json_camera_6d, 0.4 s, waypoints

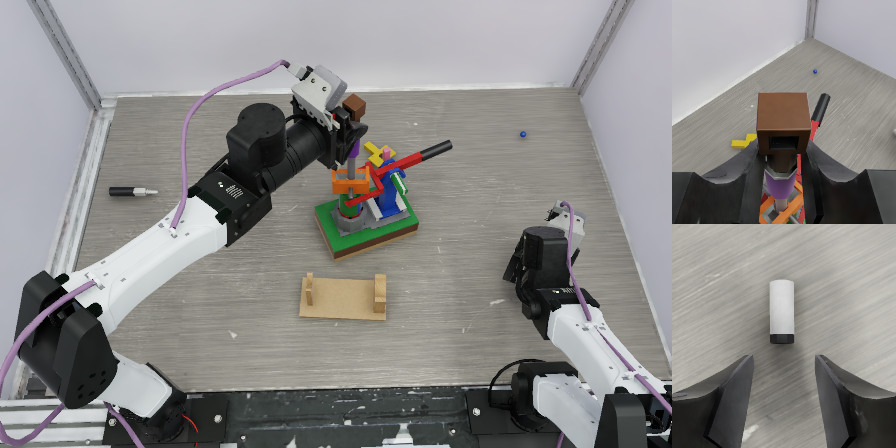R 369 84 1003, 35 -27 89, 90 37 -24, 45. L 28 -155 810, 71 -59 39, 71 62 -35, 25. Camera 959, -1 -51 -86
{"right": {"position": [0.369, 0.084, 1.003], "rotation": [0.268, -0.887, -0.377, 0.897, 0.373, -0.240], "gripper": 0.045}, "left": {"position": [0.028, -0.155, 0.810], "rotation": [0.037, -0.519, -0.854, 0.706, 0.618, -0.345], "gripper": 0.025}}

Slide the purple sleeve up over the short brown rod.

{"right": {"position": [0.369, 0.084, 1.003], "rotation": [0.268, -0.887, -0.377, 0.897, 0.373, -0.240], "gripper": 0.046}, "left": {"position": [0.027, -0.156, 0.807], "rotation": [0.018, -0.527, -0.850, 0.719, 0.598, -0.355], "gripper": 0.009}}
